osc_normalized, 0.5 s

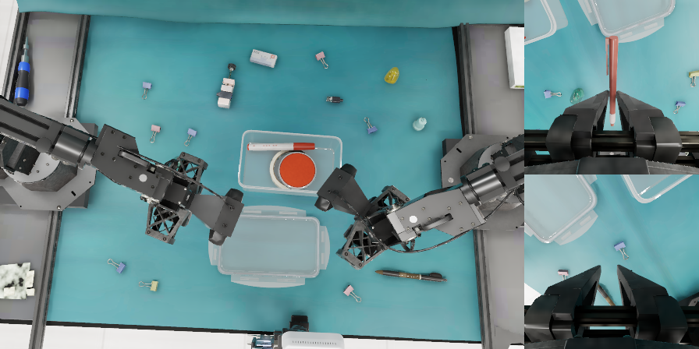R -121 -180 102, 8 9 -99, 81 -58 1, 19. L -94 151 132, 4 -4 -100, -94 34 -5, 9. Camera -237 -1 969, 24 1 -97, 4 -100 0

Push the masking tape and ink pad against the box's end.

[0.176, 0.266, 0.043, -0.031, 0.033, -0.324, 0.45, -0.137, 0.178, -0.001, 0.027, 0.033, -0.106, 1.00]
